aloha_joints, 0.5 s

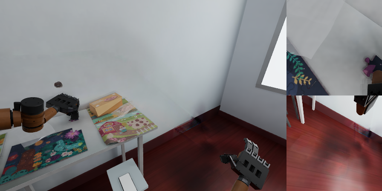R joints 115 -95 57 30 -83 -104 -27, 668 -516 -141, 69 14 -71, -17 99 3, 150, tips -94 -46 167, -184 -206 115, -161 -231 111, -37 -90 42, -19 -109 34. L joints -32 32 -144 91 -10 -47 93, 873 488 19, 11 11 -99, 85 51 15, 30, tips -97 79 144, -89 106 146, -66 123 145, -37 91 42, -18 109 35. Torso joints 299. Base. Camera 83 1 530, 91 1 -42, 1 -100 -1
[-0.556, 0.557, -2.506, 1.582, -0.178, -0.818, 1.628, 0.20, -0.097, 0.079, 0.144, -0.089, 0.106, 0.146, -0.066, 0.123, 0.145, -0.037, 0.091, 0.042, -0.018, 0.109, 0.035, 2.002, -1.663, 1.002, 0.522, -1.442, -1.815, -0.470, 1.00, -0.094, -0.046, 0.167, -0.184, -0.206, 0.115, -0.161, -0.231, 0.111, -0.037, -0.090, 0.042, -0.019, -0.109, 0.034, 0.299, 0.000, 0.000, 0.000]

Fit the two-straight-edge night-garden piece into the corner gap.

[-0.549, 0.553, -2.507, 1.579, -0.181, -0.816, 1.617, 0.19, -0.097, 0.079, 0.145, -0.089, 0.106, 0.146, -0.065, 0.123, 0.145, -0.038, 0.091, 0.042, -0.019, 0.109, 0.034, 2.002, -1.663, 1.002, 0.522, -1.442, -1.815, -0.470, 1.00, -0.094, -0.046, 0.167, -0.184, -0.206, 0.116, -0.160, -0.231, 0.112, -0.038, -0.091, 0.042, -0.019, -0.109, 0.034, 0.299, 0.000, 0.000, 0.000]
